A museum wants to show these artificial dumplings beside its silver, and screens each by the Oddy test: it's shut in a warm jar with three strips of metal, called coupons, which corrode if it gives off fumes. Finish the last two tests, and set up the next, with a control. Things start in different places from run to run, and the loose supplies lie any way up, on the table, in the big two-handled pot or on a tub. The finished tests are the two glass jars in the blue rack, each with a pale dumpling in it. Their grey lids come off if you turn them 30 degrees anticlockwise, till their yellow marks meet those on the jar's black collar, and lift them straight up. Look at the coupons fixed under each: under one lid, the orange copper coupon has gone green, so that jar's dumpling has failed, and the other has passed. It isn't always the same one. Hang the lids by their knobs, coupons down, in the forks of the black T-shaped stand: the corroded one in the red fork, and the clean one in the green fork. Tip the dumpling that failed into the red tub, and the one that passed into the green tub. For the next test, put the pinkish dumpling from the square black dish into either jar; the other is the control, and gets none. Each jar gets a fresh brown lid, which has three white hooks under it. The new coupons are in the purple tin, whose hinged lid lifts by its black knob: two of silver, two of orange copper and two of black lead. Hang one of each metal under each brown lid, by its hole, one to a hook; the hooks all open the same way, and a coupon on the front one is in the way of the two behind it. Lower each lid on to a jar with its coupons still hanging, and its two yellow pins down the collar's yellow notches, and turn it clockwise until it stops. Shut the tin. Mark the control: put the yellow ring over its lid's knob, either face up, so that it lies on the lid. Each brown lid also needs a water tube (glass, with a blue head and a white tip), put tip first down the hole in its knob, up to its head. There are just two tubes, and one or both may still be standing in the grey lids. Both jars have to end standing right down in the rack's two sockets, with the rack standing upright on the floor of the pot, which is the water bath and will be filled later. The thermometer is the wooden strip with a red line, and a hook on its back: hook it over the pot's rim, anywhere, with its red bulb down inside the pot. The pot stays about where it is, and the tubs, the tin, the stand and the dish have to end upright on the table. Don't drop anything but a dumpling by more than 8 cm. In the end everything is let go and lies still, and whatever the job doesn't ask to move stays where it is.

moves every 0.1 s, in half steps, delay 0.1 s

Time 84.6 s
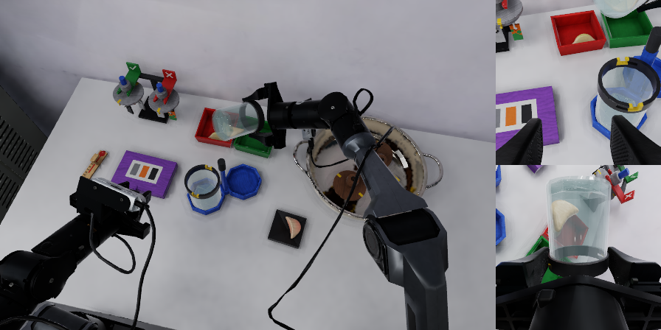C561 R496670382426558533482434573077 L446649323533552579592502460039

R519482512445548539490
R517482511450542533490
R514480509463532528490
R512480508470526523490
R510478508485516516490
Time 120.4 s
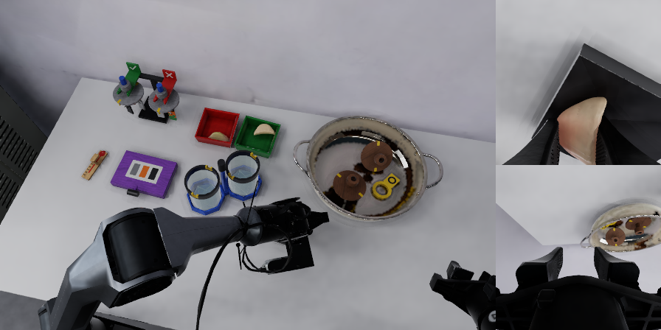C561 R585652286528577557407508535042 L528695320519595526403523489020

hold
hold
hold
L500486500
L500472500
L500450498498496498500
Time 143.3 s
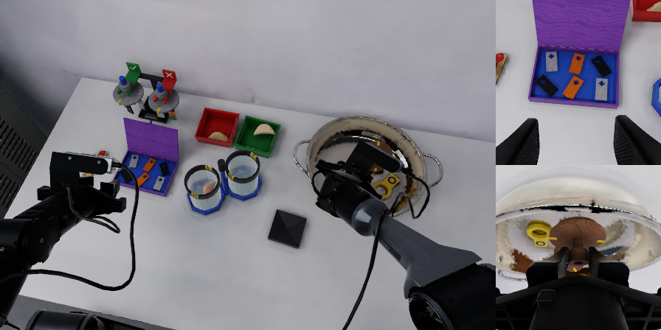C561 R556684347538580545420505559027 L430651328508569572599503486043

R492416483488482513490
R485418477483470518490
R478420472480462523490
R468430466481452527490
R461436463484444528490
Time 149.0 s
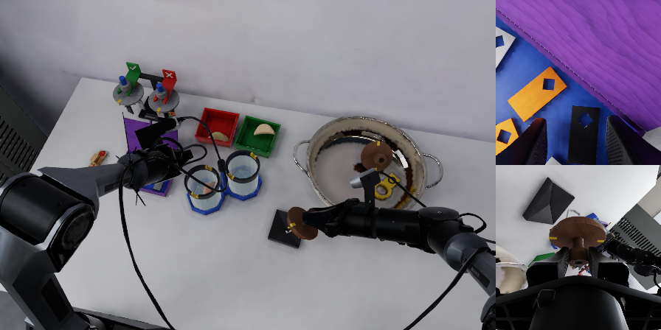C561 R524673316424558529436443448026 L444693358474585546590503544034

L502510498
L503508497
L503510497
L504510499
L502508500
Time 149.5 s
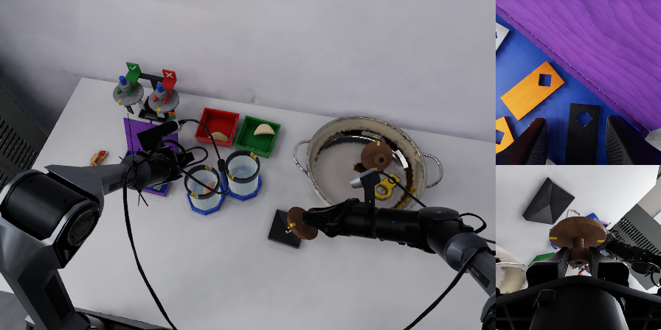C561 R524673316424558529436443448026 L444695358474585546590503544034

L502504500
L502504500
L502504500
L502504500
L502504498
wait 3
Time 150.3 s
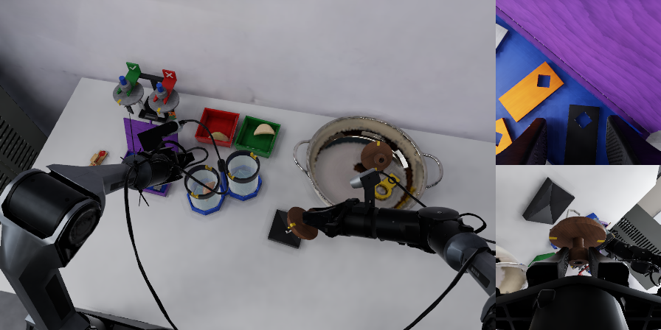C561 R524673316424558529436443448026 L444695358474585546590503544034

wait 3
L500502498500502500494
L500502498500502500494
L500502498498500500488
L495502497498500502488
L495502495498498502488
L491502496498498502489
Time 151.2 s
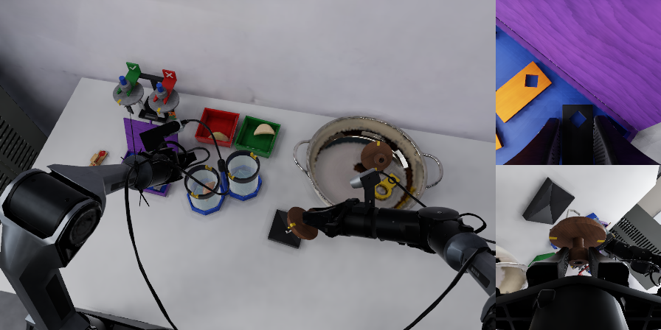C561 R524673316424558529436443448026 L446696359476585547590501543018

L491502496498498502490
L491502496498498502494
L493502495498498502494
L493502495498498502494
L493502495498498502504
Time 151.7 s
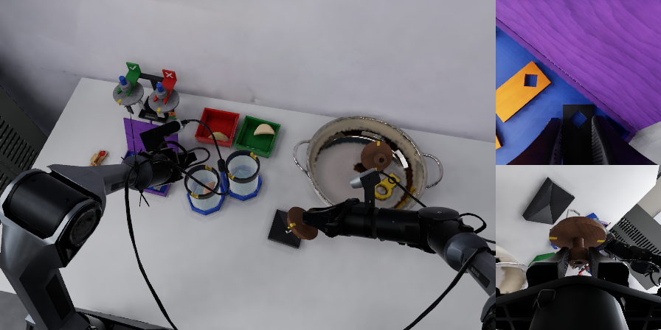C561 R524673316424558529436443448026 L446696359476585547590501543017

L491500496
L490498494
L493486495
L493474497
L496456499
L501438504
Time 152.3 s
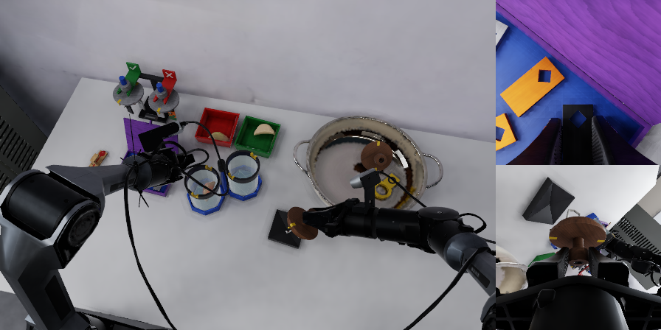C561 R524673316424558529436443448026 L444695357473585545590505543017

L510426510508502492500
L513422512510504490500
L528414506517510482500
L541408499519516475500
L562396483527530465500
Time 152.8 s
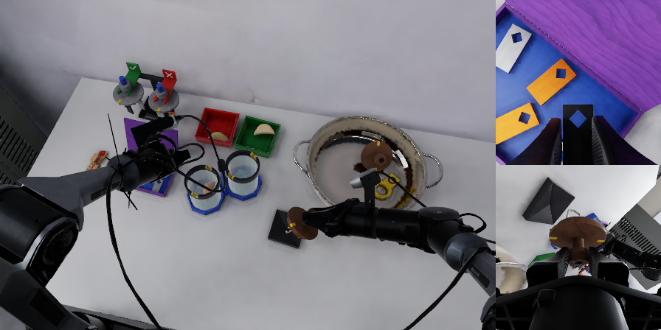C561 R524673316424558529436443448026 L444684354477586546591502541017

L577386469531540456500
L602382451540556450500
L620378439546566447500
L633394426553574452500
L640406420558576457500
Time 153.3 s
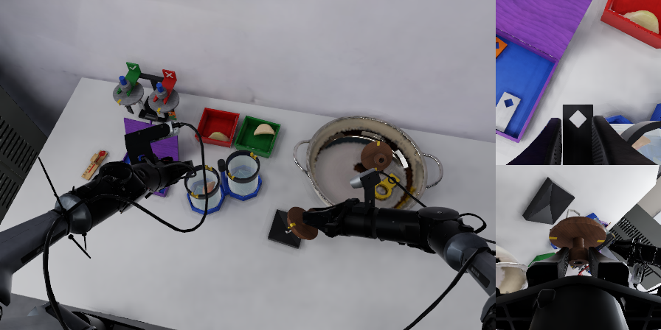C561 R524673316424558529436443448026 L457670343514579560596474511017

L644426411560578465500
L608438442548552477500
L611444435553552482500
L621454425559550491500
L632464410567554500500
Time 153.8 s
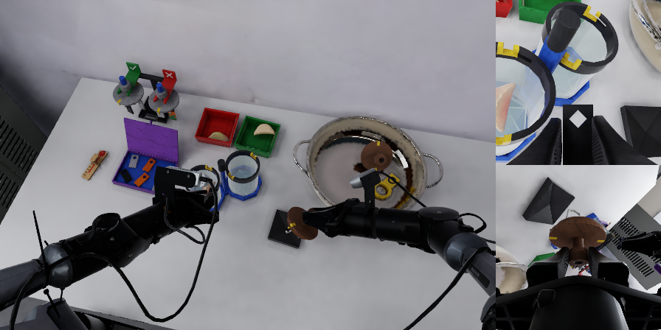C561 R524673316424558529436443448026 L481666325554558561584465458017

L627490415569546516500
L623512416567540526500
L610526433559530528500
L602526449553520525500
L583512478538510514500
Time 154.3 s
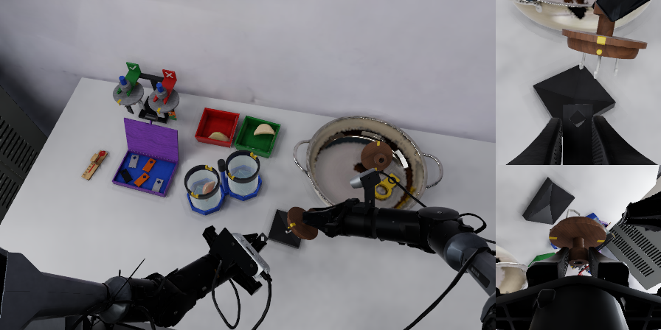C561 R524673316424558529436443448026 L505673305566549557564503423017

L569500497530502506500
L545484511518496496500
L531472512512496489500
L523464511509496486500
L521462510507496486500
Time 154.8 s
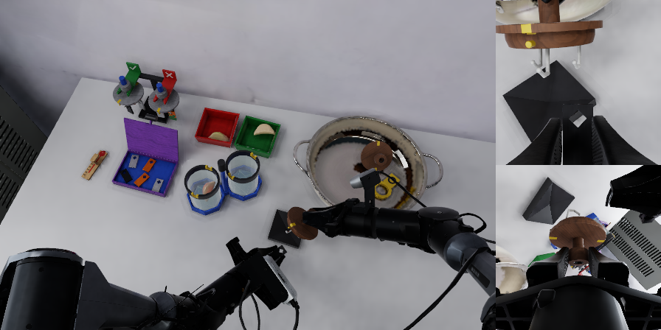C561 R524673316424558529436443448026 L512680303564549560559519422017

L521462510507496486500
L520462508507498486500
L516468507506498489500
L509478504505498493500
L507486503
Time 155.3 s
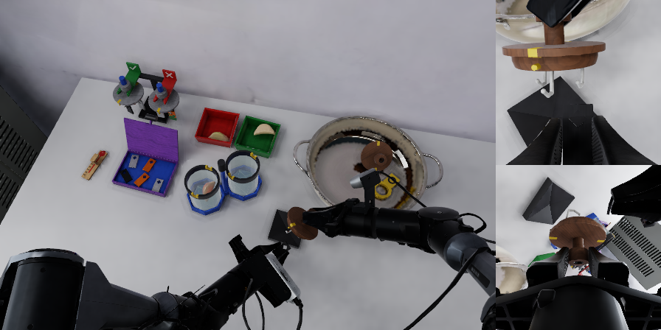C561 R524673316424558529436443448026 L515676304565544562561519423017

L502492502
L500496500
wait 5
L505506505500502498500
L510510510
L516514515
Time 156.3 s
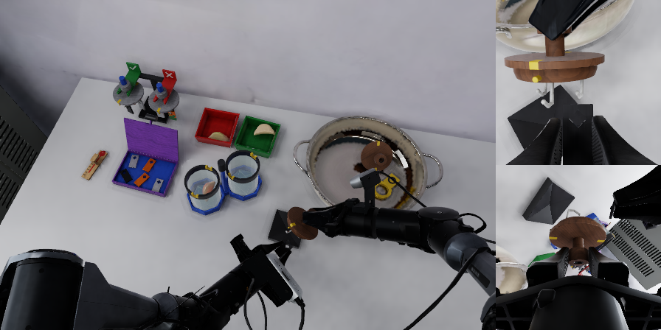C561 R524673316424558529436443448026 L515675304566542562561518423017

L518520517500502498500
L520520518
L523518520
L522516518
L520516516
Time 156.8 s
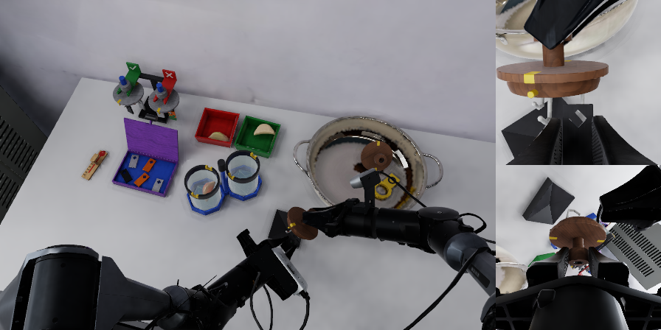C561 R524673316424558529436443448026 L519677307567541562561517423017

L515520513
L512522510
L510522508
L508522507
L505524505
